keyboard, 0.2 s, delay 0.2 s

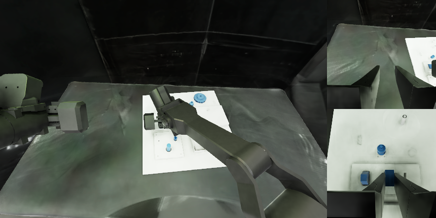R 15 505 310, -5 86 51, 100 0 9, 9. L -252 283 205, 2 66 75, 100 -2 0, 21. Camera 551, 0 81 59, 100 1 0

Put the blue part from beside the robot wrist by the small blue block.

R> a1 f4 x4
